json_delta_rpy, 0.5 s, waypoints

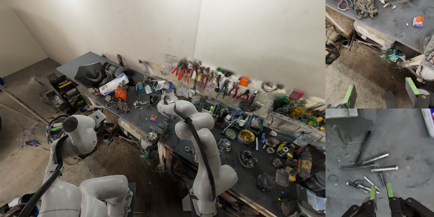R 684 -108 61, 5 -4 -100, 63 78 0, 22. L 356 357 399, 50 0 -86, -1 -100 -1, 88. Camera -125 -31 1152, 63 -1 -78, -4 -100 -2

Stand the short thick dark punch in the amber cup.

{"right": {"position": {"x": 1.1, "y": 3.6, "z": -16.2}, "rotation": {"roll": -3.4, "pitch": -4.6, "yaw": 9.9}}}
